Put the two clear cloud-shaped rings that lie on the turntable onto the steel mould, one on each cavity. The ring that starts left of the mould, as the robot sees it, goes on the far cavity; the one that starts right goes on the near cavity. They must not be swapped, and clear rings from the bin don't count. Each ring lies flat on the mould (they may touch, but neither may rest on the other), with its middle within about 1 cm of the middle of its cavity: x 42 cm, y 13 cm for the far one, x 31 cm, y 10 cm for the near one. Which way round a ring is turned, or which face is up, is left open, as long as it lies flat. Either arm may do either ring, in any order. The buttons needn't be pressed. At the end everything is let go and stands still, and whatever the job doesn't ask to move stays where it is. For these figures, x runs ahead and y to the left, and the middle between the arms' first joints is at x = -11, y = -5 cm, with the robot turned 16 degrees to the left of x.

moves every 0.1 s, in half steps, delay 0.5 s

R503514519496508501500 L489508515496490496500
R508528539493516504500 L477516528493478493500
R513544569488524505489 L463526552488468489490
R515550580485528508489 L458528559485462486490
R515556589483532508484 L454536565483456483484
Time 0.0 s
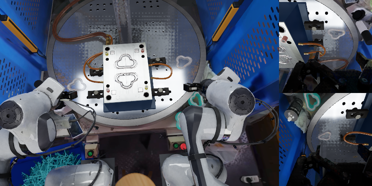C570 R564682329499586551400502496088e553639180 L416683318496587549400500492088e438640171

R516558593483534508493 L451540571483452483492
R516560596483534508485 L454550571481452482486
R516560596482534510492 L458556567481452482492
R516558593481534509484 L464566556481452482486
R516560593481534509490 L472574549481450482492
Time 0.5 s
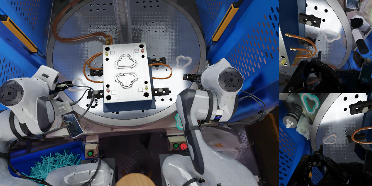C570 R567694344504592540402496519076e551626200 L406691330493593537409509461076e439627189

R516562590481534509485 L482582537481450482486
R518566589483534508491 L490588531481452482493
R515570583483534508489 L500588518481454482490
R511572579483532508500 L507586510483454483500
R510568556483528508500 L510574505485462486500
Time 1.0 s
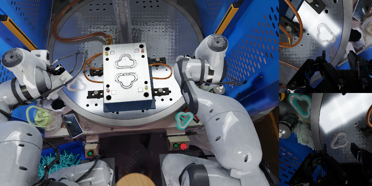C570 R571712368506597522414494550055e553616239 L396708345497598518439512422053e436615222

R508562539486524505500 L510562502489468488500
R503546516490516504500 L507544502492476491500
R500534506494510503500 L504534502493482493500
R500514500499506501500 L503514503497490497500
L500504503
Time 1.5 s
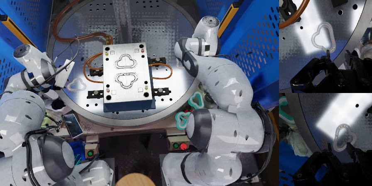C570 R575731388502600505434497575042e560621271 L396731349509600502479504402041e431616245

hold
hold
hold
hold
hold
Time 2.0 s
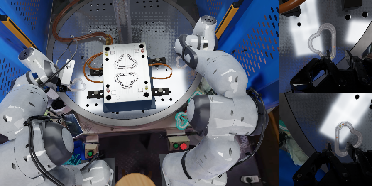C570 R575739390500600500441500581042e562626280 L397738349514599499493500400041e429618252

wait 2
R501520504 L511518498
R502540509500496500500 L523536498
R502552511 L523548501500496500500
R504548510500496500500 L517546504
R503534506 L507536502
R503528503 L507530502
R503522503 L503520503
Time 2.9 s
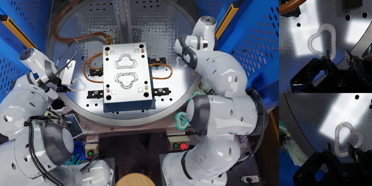C570 R575742390500600500440500580042e562627281 L399742348514599498493499400041e429618253

R501514501 L503514503
R500508503500500500460 L503508503501500499460
R500506503500500500460 L501506501501500499460
R501504504500500500461 L500502503501500499462
R501502504500500500470 L499500501500500500472
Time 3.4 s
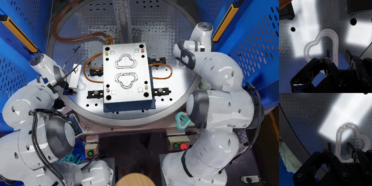C570 R575751391500600500439500579042e563630286 L402751349514599499494499400041e429619257

R503502503500500500479 L499500501500500500482
R501502501500500500488 L499500501500500500489
R501488501500500500489 L499486501500500500489
R500474503500500500489 L499472501500500500489
R500448500 L499448499
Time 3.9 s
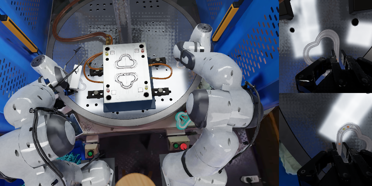C570 R575752391500600500439500579012e564631286 L402752349514599499494500400011e429620258

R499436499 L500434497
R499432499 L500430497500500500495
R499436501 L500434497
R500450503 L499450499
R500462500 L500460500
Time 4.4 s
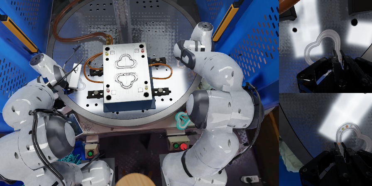C570 R576747392500600500439500579011e563629284 L402746349514599499494500400005e429619255

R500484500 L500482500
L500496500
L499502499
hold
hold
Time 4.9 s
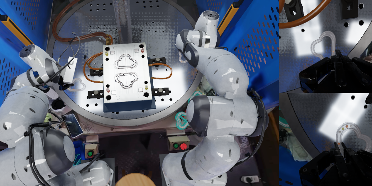C570 R575732392500600500439500579011e562626279 L402731349514599499494500400000e431616247

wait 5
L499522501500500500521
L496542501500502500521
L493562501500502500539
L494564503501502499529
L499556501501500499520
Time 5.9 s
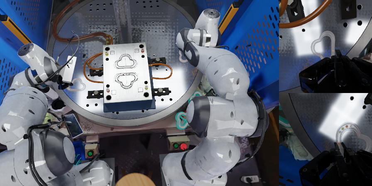C570 R575731392500600500439500579011e562626279 L402731349514599499494500400000e431617248

L501550501500500500510
L504538502
L504532502
L503522500
L503514500
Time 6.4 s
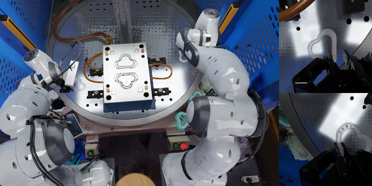C570 R575731392500600500439500579011e562626279 L400744349514599499493500400042e429618253

L504506502501500499460
L504504502501500499460
L501504501500500500461
L500504500500500500471
L500502500500500500481
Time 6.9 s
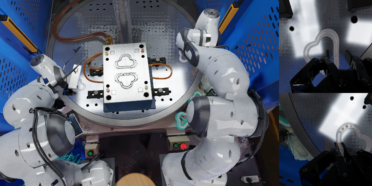C570 R575731392500600500439500579011e562626279 L401752349513599499493500400042e429620258

L501498499499498499489
L501484499499498499489
L501468499500500500489
L501446499
L502436496
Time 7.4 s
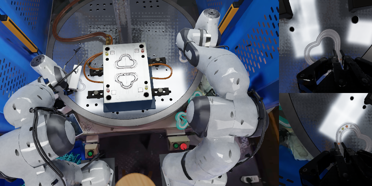C570 R575731392500600500439500579011e562626279 L401752349513599499492500400011e429619257

L500432497
L500434497
L500448497
L502462496
L501484499
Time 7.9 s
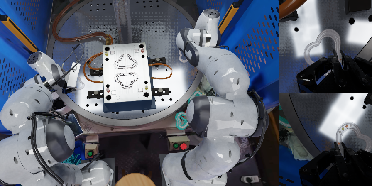C570 R575731392500600500439500579011e562626279 L401742349513599499492500400011e430618253

L501496499
hold
hold
hold
hold
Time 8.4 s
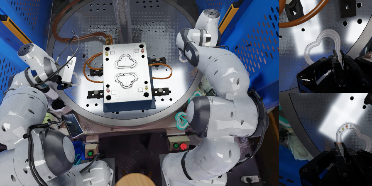C570 R575731392500600500439500579011e562626279 L401730349513599499492500400011e431616246

R496488496 L500472500
R489474491 L500444500
R483458483 L504404499
R480452480 L506390497
R477446477500512500490 L527388503499496499490
R473440476500524500490 L548392508499492499490
R469436471499528499490 L581412516499494499490
R468436470499528499490 L597428518500494500490
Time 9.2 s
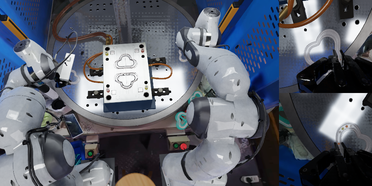C570 R574726391500600500439500579011e561624276 L401720349513599499493500400011e432616243

R468440470500528500490 L613458522500492500490
R468438470500528500490 L619474522500492500490
R461444465500528500490 L622492522499494499490
R457448464500530500490 L619496525500494500490
R453456459500528500490 L619504528500492500490
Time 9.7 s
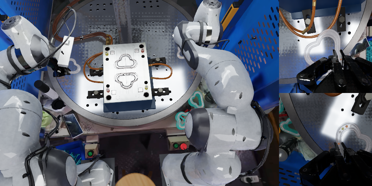C570 R566709384500600500458500591011e557620266 L420693353514599500498500400011e435615236

R453462456500528500490 L620506527501492499490
R454478458501524499490 L619512525501494499490
R458490462501520499490 L617516526500494500490
R466500468500512500490 L602524524
R472500474 L584530522
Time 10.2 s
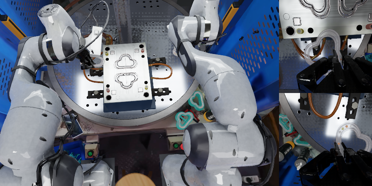C570 R556696376500600500481500598011e555617257 L449691358513599500504500400011e439615238

R480502480 L552528516
R483500483 L536522511
R492500491 L515510505
L504502502
hold
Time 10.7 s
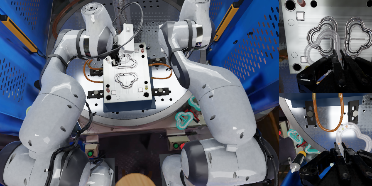C570 R546692368500600500495501600011e552615249 L477697364513599501508500400011e442616245

hold
hold
hold
hold
hold
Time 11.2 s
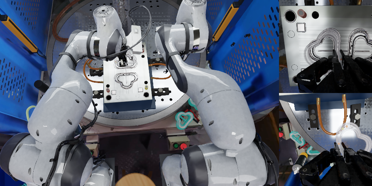C570 R544692366500600500495500600011e552615246 L482699365513599501508500400011e443617249

hold
L500512500
L500526500
L501528501
L503524503
L501512501
L501510501
L503506503501498499521
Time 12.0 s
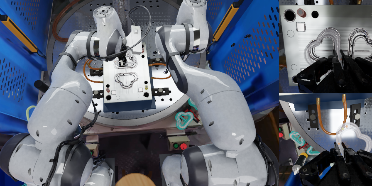C570 R544692365500600500495500600011e552615246 L481702364513599501508500400011e443617249

L503506503501498499521
L501504501499500499521
L501500501499500499511
L501480501
L501462501
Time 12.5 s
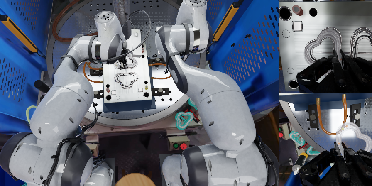C570 R544692365500600500495500600011e552615246 L482705365513599501509500400011e443617249

L492432500
L482416498
R475500490 L445424495
R452500479 L415440495
R419500463 L391464495
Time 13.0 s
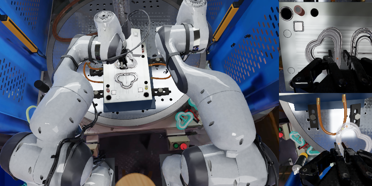C570 R544692365500600500495500600011e552615246 L482702365514599501509500400032e442617248

R408500457 L394472493
R398502452 L396480491
R395504452 L391478492
R394506450 L391478492
R392506451 L393476494
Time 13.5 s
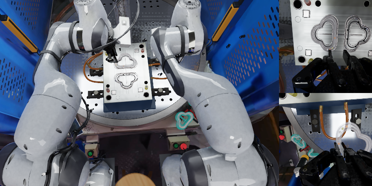C570 R535692361500600500495500600011e551615243 L464684364514599501509500400032e440616244

R395508452 L410480495
R396512453 L422484497
R410520460 L449490500
R423524467 L463494501
R451528482 L484496501
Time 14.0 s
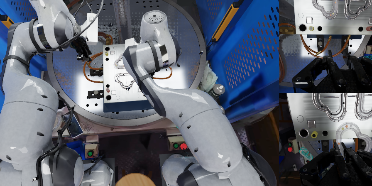C570 R506693348500600500495500600011e548615236 L435679362514599501509500400032e437615241

R469526490 L494500503
R489514499
R493504501
hold
hold
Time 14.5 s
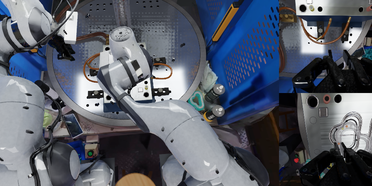C570 R484699337500600500495500600011e546615235 L422676361514599501509500400032e435615242

hold
hold
hold
hold
hold
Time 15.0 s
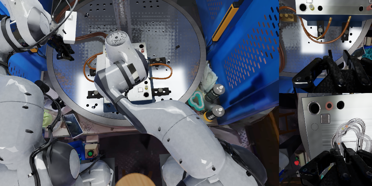C570 R482700337500600500495500600011e545615236 L422676361514599501509500400032e435615242

R500512500
R500526500
R501530501
R501524501
R500512500
R500510500
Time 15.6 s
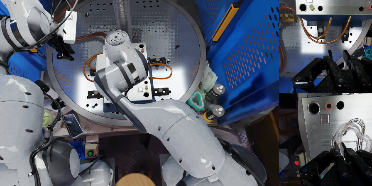C570 R482700337500600500495500600011e545615237 L422676361514599501509500400032e435615243

R500506500500500500521
R501506501500500500521
R499504501500500500520
R499502501503500500512
R499478501
